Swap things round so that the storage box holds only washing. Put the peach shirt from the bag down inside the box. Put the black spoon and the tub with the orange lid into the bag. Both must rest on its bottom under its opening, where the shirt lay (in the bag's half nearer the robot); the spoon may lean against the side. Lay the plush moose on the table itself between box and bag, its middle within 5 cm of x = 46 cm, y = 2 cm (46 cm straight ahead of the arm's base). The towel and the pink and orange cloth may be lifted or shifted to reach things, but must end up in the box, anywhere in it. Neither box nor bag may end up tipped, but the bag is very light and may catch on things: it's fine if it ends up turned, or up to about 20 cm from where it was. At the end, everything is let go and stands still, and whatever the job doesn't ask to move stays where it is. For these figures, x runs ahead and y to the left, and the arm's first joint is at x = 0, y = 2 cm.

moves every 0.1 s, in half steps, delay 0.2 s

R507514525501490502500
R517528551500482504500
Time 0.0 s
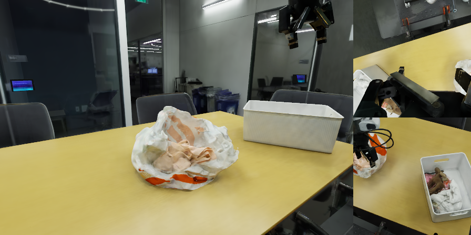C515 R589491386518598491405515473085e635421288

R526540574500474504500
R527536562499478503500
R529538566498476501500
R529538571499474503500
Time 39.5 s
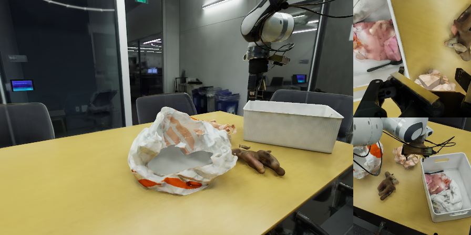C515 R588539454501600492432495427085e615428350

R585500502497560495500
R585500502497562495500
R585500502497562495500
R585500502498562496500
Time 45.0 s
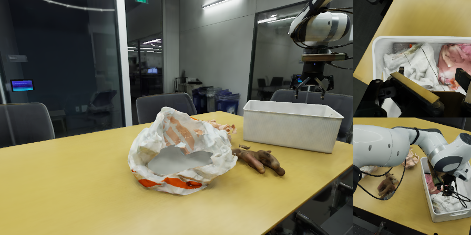C515 R642539455494599486409500542085e626429354

R492596497
R493606499
R493590503
R494584505
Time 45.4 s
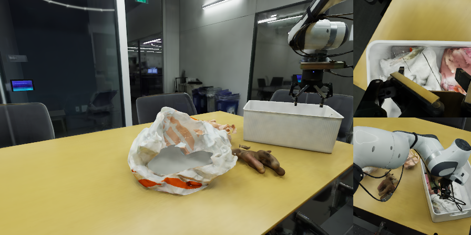C515 R641548452495599486409501542085e625430355

R493580508
R494578507
R494574507
R497568508
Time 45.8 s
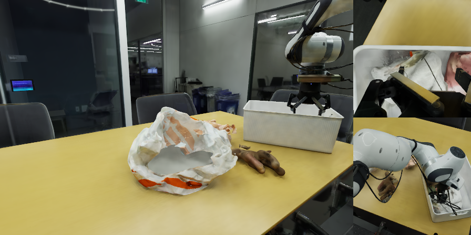C515 R640559450496599485409502542085e624433359

R499548512
R500542513
R500536513
R501534513504498505500
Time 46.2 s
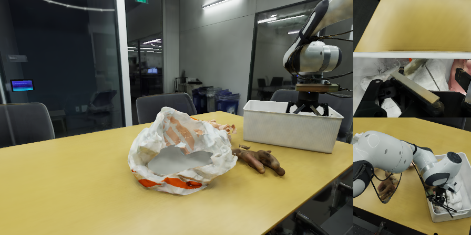C515 R639567449496599485409503542085e623435362

R501536511503498505500
R501536511503498505500
R501536511503498505500
R503536512503498505500
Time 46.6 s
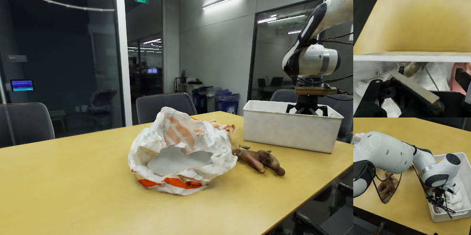C515 R639571449496599485409503542085e623436363

R503530512503498505500
R503524512503500505460
R504520514503500505460
R504516514503500505460
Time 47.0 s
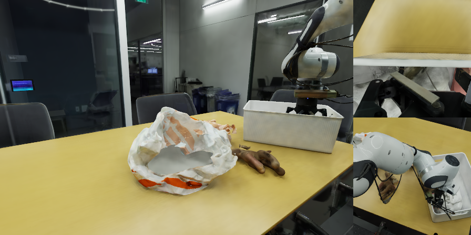C515 R639573449497599485409503542084e623437364

R504516514503500505460
R504516514503500505460
R507516510502498504460
R512520501501498502460
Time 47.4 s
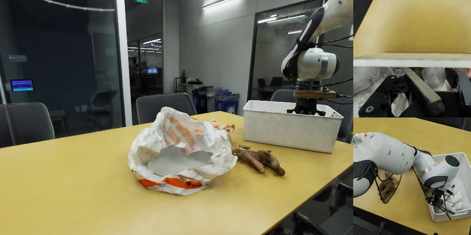C515 R638573450495599486409502542050e623437364

R512518501500498500466
R509518500498500501472
R508518498498500501473
R508518498498500501473
